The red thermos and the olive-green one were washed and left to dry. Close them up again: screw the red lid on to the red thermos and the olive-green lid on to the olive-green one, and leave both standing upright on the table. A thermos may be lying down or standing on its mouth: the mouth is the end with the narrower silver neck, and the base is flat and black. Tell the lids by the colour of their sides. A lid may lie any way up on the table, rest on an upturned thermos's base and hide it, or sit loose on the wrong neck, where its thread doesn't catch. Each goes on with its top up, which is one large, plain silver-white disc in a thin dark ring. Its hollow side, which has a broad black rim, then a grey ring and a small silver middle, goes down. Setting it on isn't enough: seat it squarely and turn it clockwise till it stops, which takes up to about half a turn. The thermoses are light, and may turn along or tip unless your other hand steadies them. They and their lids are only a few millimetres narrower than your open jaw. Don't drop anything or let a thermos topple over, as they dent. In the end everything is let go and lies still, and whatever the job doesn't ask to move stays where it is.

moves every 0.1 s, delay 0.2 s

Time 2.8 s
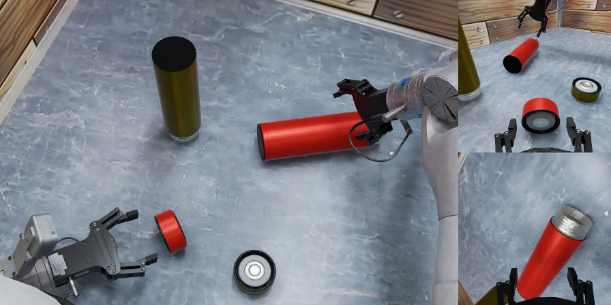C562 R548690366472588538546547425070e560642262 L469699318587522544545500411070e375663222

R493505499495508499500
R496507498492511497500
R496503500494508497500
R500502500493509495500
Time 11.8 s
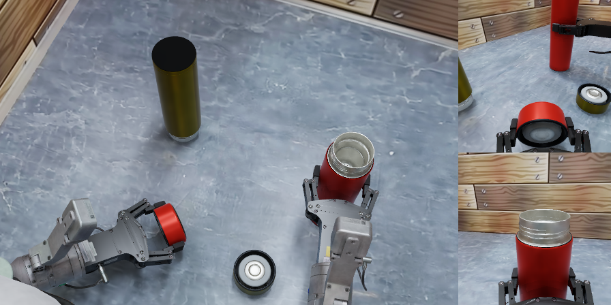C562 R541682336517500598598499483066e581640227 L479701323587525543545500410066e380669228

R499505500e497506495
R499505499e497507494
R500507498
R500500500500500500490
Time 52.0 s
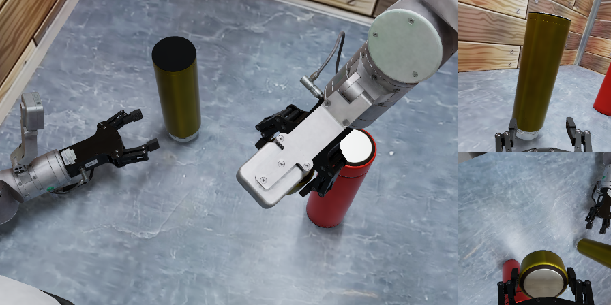C562 R515643319470595501430477568068e576572251 L468695363588500547546479414069e379670264

R506500501501496488490e477471504 L502505505505499506500
R505497502501496487490 L502504506505498506500
R503498501500497492490 L501503504503499504500
R503499501500498492490e481481502 L503502502504499504500
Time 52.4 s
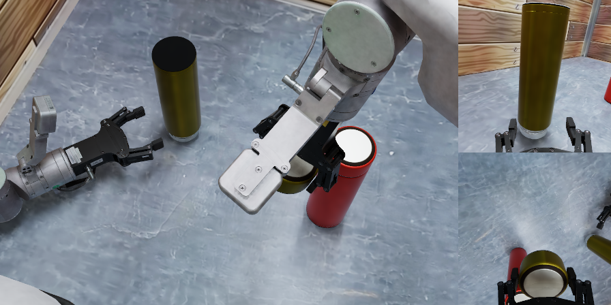C562 R516643319485599500424488563068e569564254 L469698366587504549549489414069e379670265

R505500501501497490490e475476502 L504503504505498506500
R504498502502496490490 L504502503504499505500
R502499501501498494490 L503499501502500502500
Re493495501 L501499501
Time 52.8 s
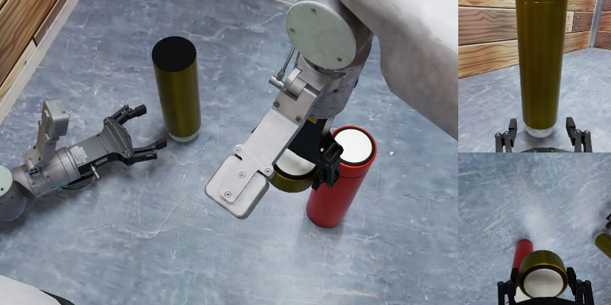C562 R517643320496600501420497560068e562558255 L470699367585508552552498415069e380670265

R502501499
hold
hold
hold
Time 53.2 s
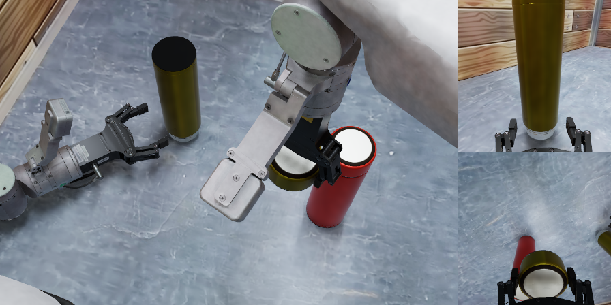C562 R518642320499600501420499559068e560556255 L470699367585508552552499415069e380670266

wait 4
L506503504
L513505508
L517503509
L516502509
L514501509
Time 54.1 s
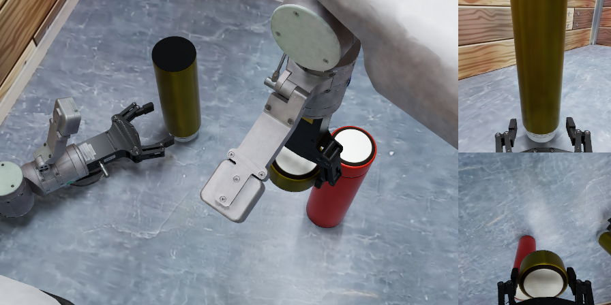C562 R518643319500600501420499559068e560555255 L474701370585508552552499414069e383671268

L513500508
L512500507
L511501507
L509501506
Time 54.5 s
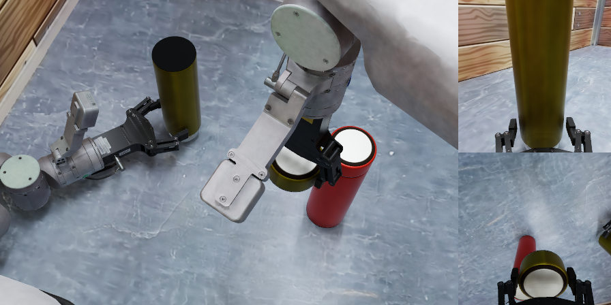C562 R518643319500600501420499559068e559555255 L479701372585508552552499414069e387672271

L508500505
L505500503
L502499501
L501500501501500500460
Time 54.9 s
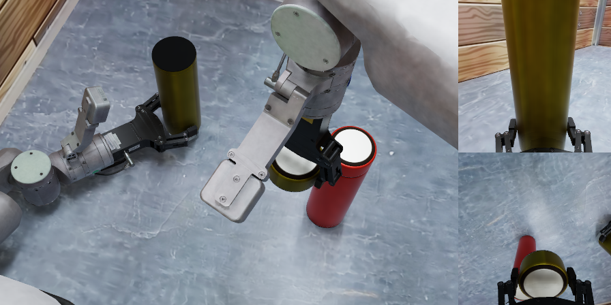C562 R518643319500600501420499559068e559555255 L482702374585508552552499414069e390672274

L501500500501500500460
L500500500500500500460
L500500500499500500460
L500500500500500500460
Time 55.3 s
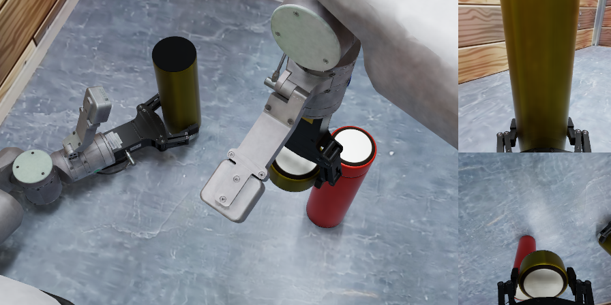C562 R518643319500600501420499559068e559555255 L482701375585508552552500414065e391672274

L500490500
L500480500
L499463501
L498452502
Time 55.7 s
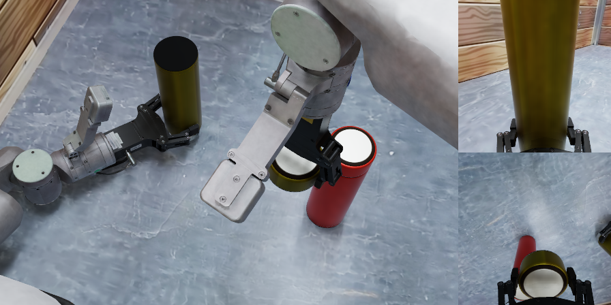C562 R518643319500600501420499559068e559555255 L483700374585509551552499414065e390672274

L499445502
L499443501
L499449501
L499455501
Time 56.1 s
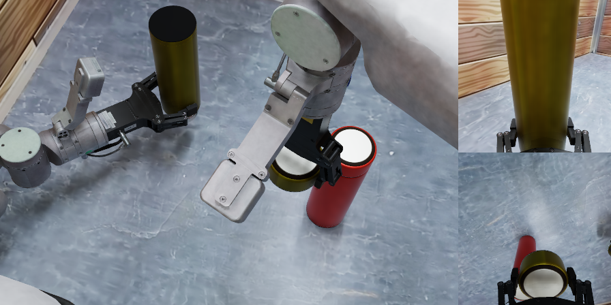C562 R518643319500600501420499559068e559555255 L483683374585509551552499414065e385670273

L499473501
L499487501
L499497501
L499497501
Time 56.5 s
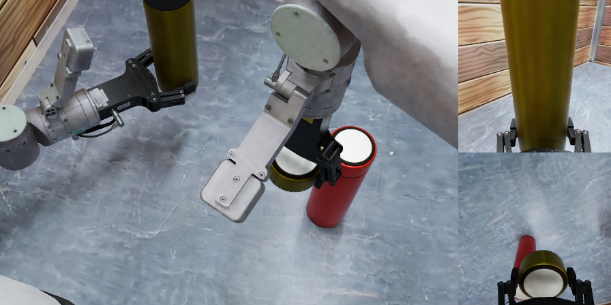C562 R518643319500600501420499559068e559555255 L483670374585508551552500414065e382669275

L499497501
L499497501
L499497501
L500498501
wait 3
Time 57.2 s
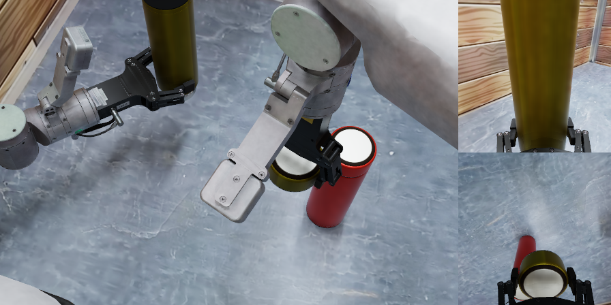C562 R518643319500600501420499559068e559555255 L482669375585508551552500414065e382669275

hold
L498497497505501501490
L497495495510502501490
L498497490514503502490
Re491491498 L500498486516503503490
Re490490498 L502499485517503503490
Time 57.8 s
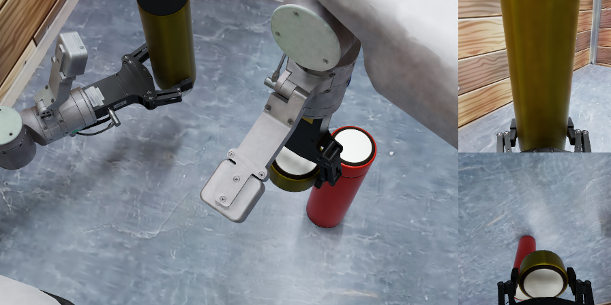C562 R518643319500600501420499559068e559555255 L482666374586502551550510414065e381668274

R502498501 L505498485518503502490
L506500486517503503490
L507501486517503503490
L508500487518502503490
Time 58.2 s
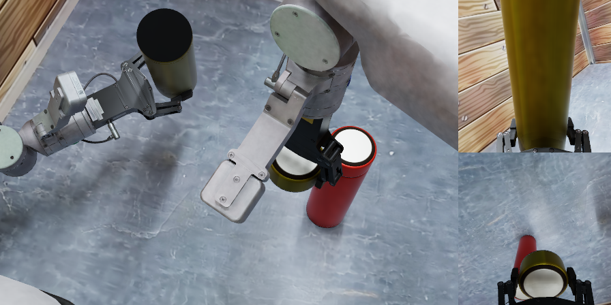C562 R518642319500600501419500559068e557553254 L483664368588492546546535418065e379668272

L509502488517502503490
L510501488517502503490
L510501490517502504490
Re495496499 L510500490517502503490
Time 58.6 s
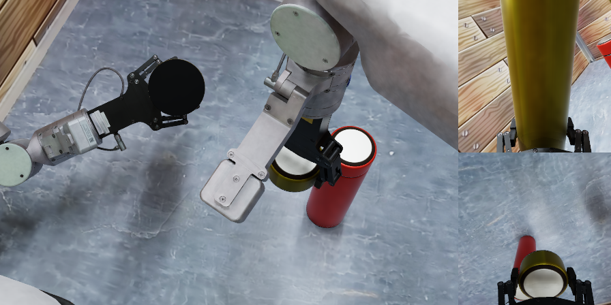C562 R518642319500600501419499559068e557553254 L486663362590483539541561432065e381669272

Re495496499 L510500491518502503490
L510501492517502503490
L510501492517501503490
L510501492518501503490
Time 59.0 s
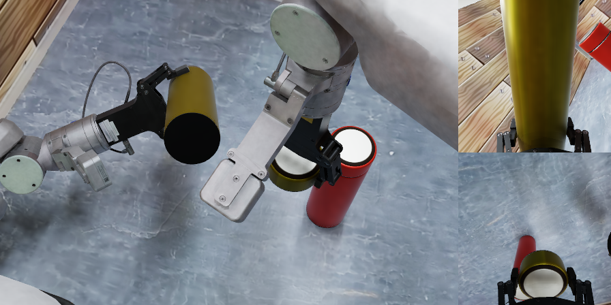C562 R518642320500600501419499559068e556552254 L489662358592479532536577447065e383669273

L509501493518501503490
L508500495517500503490
L508500495517500502490
L508500495518500502490
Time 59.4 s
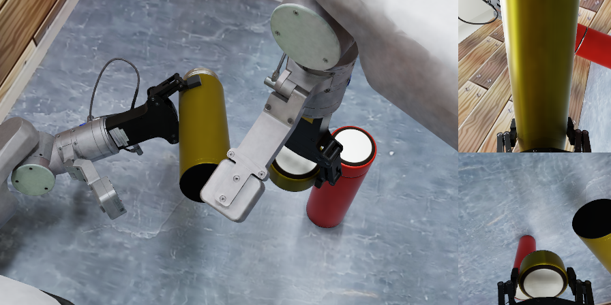C562 R518642320500600501419499559068e556552254 L493663354594476524531590470065e387670275

L508500495518500503490
L507500495518500503490
L508501495517500502490
L508502495517500502490
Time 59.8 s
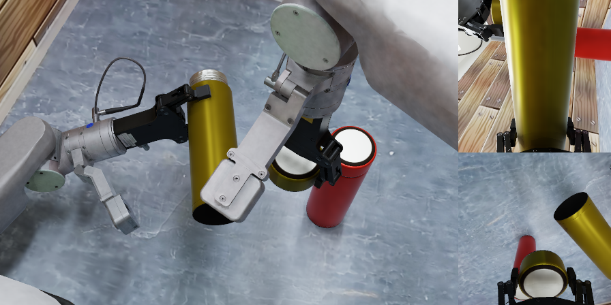C562 R518642320500600501419499559068e556552254 L496663352595474516526596497065e390671277

L508501495518500502490
L507502495518500502490
L507503496518500503490
L507503496519500503490
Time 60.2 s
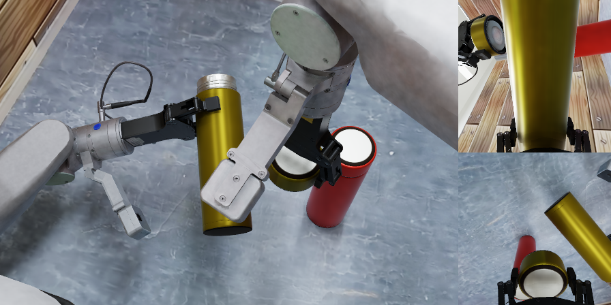C562 R518642320500600501419499559068e556552254 L499663349596474509524594523065e391670280

L506502496519500502490
R497487503501497498490 L506504496518500502490
R495473506503493495490 L506504496518500502490
R490466512506491494490 L505503497517500501490
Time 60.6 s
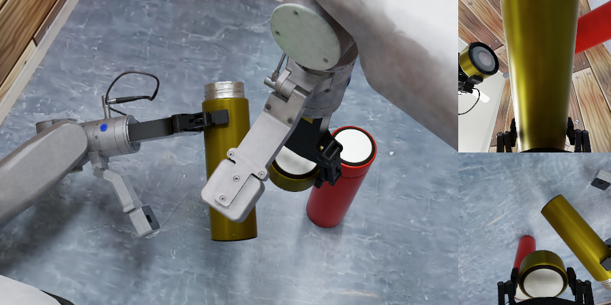C562 R518641320501600501419500558068e555551254 L502664347597475501521583551065e391667285

R489466515506491495490 L504503498515500501490
R490470514504493496490 L503503498512500501490
R487481520505491496490e475490504 L504503497514501501490
R484490527506489496490e471492509 L504504497518501501490
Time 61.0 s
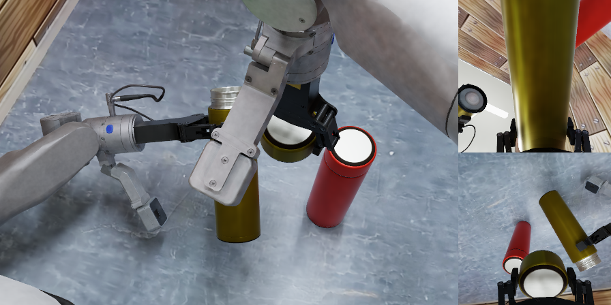C562 R515629324507599507413503549068e550548254 L504664346597477496520572567065e392666288

R488505525505489495490 L504504498519501501490
R490518522504489496490 L505504497518501501490
R491526515502489498490 L505505497518501501490
R492525511501489500490 L505505497519502501490
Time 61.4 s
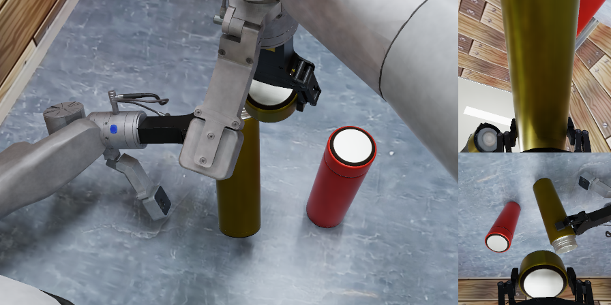C562 R510627334511598517407504536068e542546257 L505666345597480489520552583065e393664291

R494524508500489500490 L504504498519502501490
R495523506500490501490 L504504498518502500490
R495522504499490502490 L503505498517503500490
R496520503498490502490e515519512 L503505499516503501490
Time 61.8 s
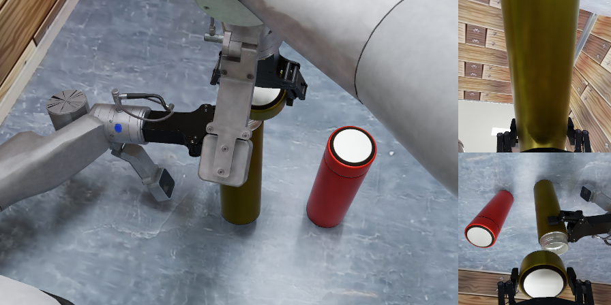C562 R507636340509597521402505520068e542551262 L507667344597485482522528594065e395661295

R497518503498490502490e516520512 L502503500514502501490
R497517502497491504490 L502503499512502500490e498489511
R498510501498495503490 L501503499507501500490e497489510
R499508501499497502490 L499506501503500501490
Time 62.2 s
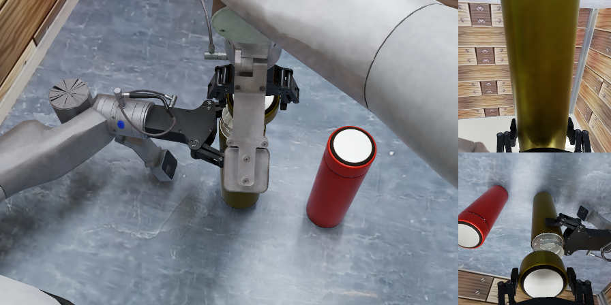C562 R506644341504598521400503505068e546556266 L508669343596490476525506597065e396659298

R499508501499497501490 L499507501
R500509500498497501490 L500507500
R499508500499497501490 L501505499501501500490
R498508500499497502490 L501505499e500494505
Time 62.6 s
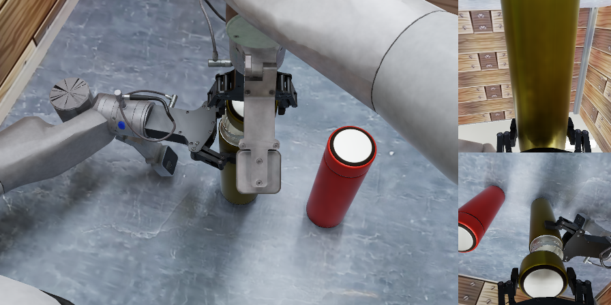C562 R506648342501598518400501499068e548560268 L507671344596491475525502597065e396656301

R499508500499497502490 L501505500502500500490e499494506
R500507500 L500507500
R499504500 L500505501
R499501500 L500502500
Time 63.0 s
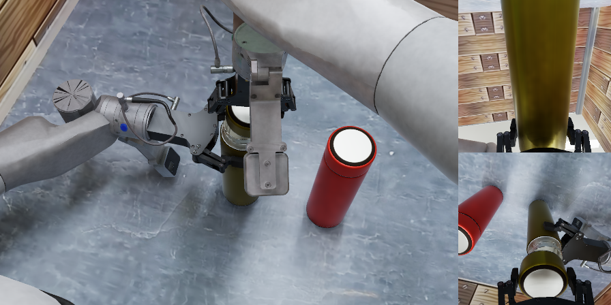C562 R506651342499598517400500495068e549562269 L508672343596491474526500596065e396655302

hold
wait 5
L500502500
L500504500
L500505500
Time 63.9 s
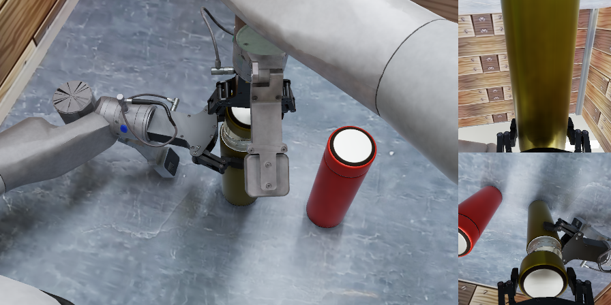C562 R506651342499598517400500495068e549562269 L508673343596492474526500597065e396656302

L500505499
L500505500
L500500500
L500500500500500500490
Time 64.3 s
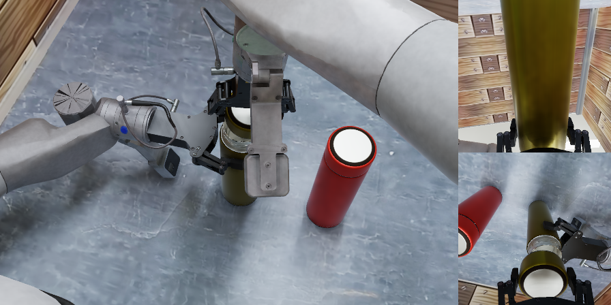C562 R506651342499598517400500495068e550562269 L508673343596491474526499597065e397656302

hold
hold
hold
hold
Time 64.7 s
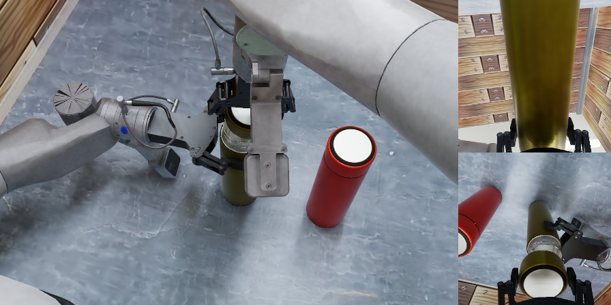C562 R506651342499598517400500495068e550562269 L508673343596491474526499597065e397656302

R498503499
R496506499500499500490
R495507498
R495507497
R496507498
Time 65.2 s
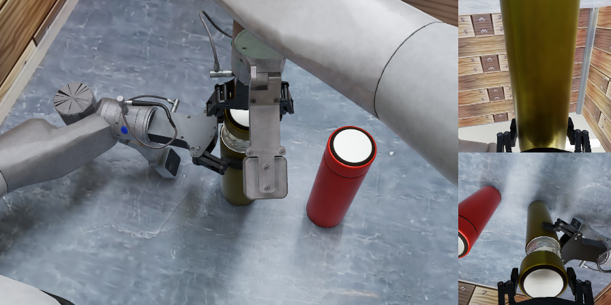C562 R505652342499598518400499495068e550563270 L508673343596491474526499597065e397656302

R498508499
R499507502
R499505503
R499503505
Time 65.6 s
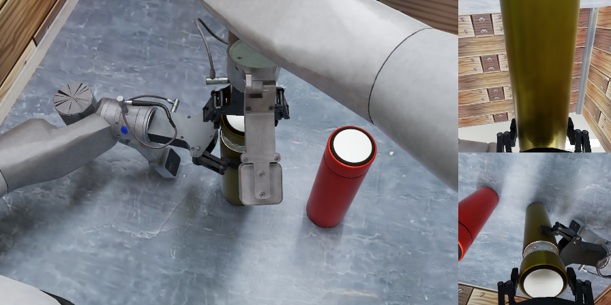C562 R504655342498598518400499494068e549564271 L508673343596491474526499597065e397656302

R500502505
R500502503
R500503502
R500503501499500500490
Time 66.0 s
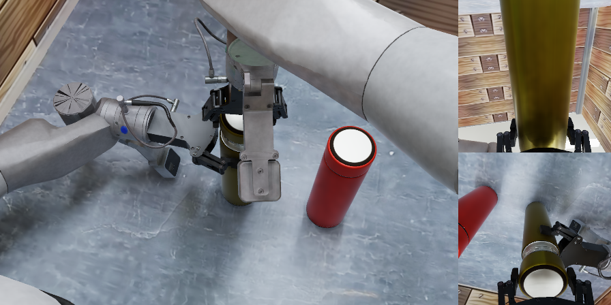C562 R504656343498599517400499494068e549565272 L507673344596491474526500597065e397656302

R500504501496500500490
R500506501493500499490
R500508501491500499490
R500509500491500499490e489515513
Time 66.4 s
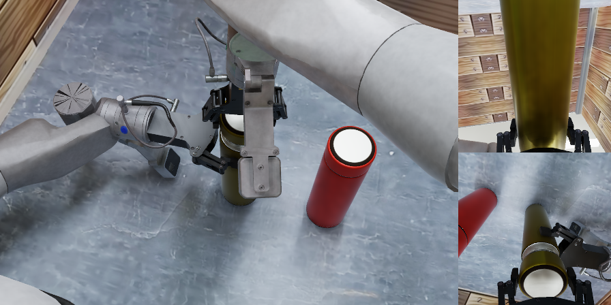C562 R504658343498599512400499494068e547567274 L507673344596491474526500597065e397656302

R500509500492500499490e491517513
R500508500495499500490
R500507500
R500505500
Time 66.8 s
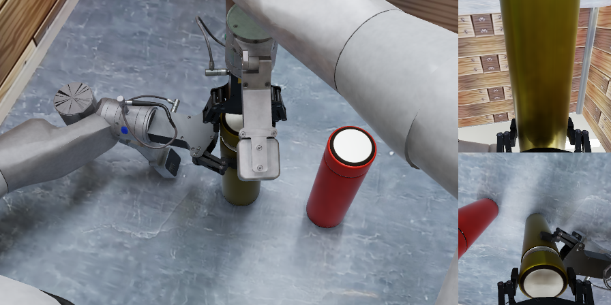C562 R504660343499600502400499494068e543571278 L508673343596491474526499597065e397656302

R499505500
R499505500
R499504500e505509502
R499504500e506510502
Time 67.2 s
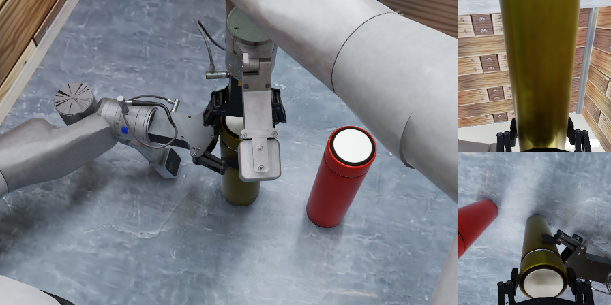C562 R504662343499600501400499494068e543573279 L508673343596491474526500597065e397656302

R499504500
R500506500
R500507499
R500500500
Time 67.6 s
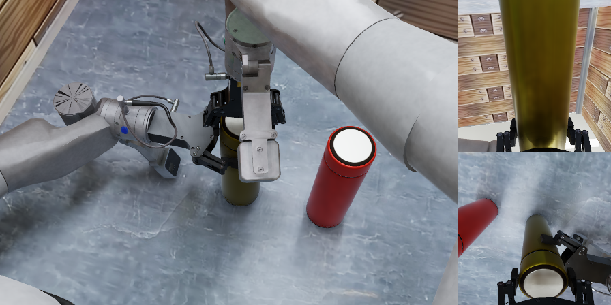C562 R504663344499600502400499493068e545575279 L508673344596491474526500597065e397656302

R500500500500500500490
hold
hold
hold
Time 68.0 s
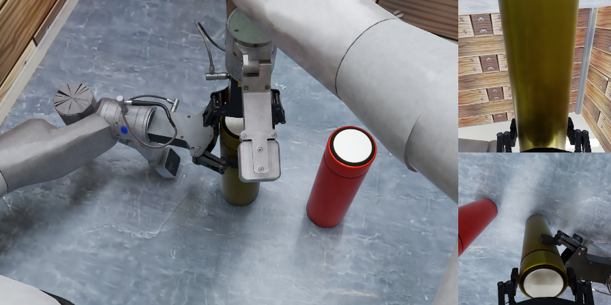C562 R504663344499600502400499493068e545575279 L508673344596491474526500597065e397656302

hold
R500501500500509500490
R500501500500517500490
R500500500500525499490
R500500501500531499490
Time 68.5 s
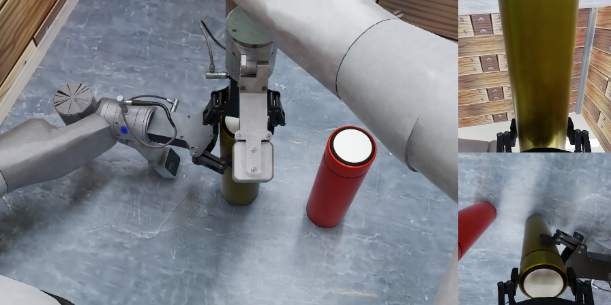C562 R504663344499600502400498506068e544574279 L507673344596491474526500597065e397656302

R500502501500532499490
R500502501500532499490
R500502501500542500490
R501501501501538499490
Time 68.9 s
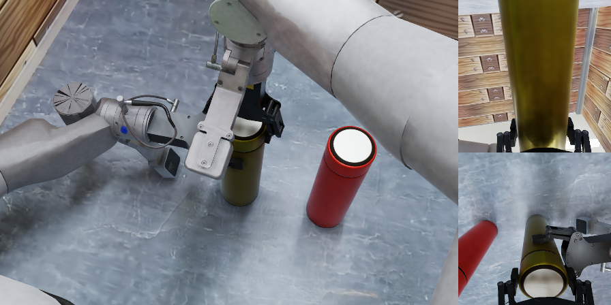C562 R503663344499600501412499548068e543572278 L507673343596491474526500597065e397656302

R501501501500533499490
R501502501500532499490
R501502501500532499490
R501504501500532499490
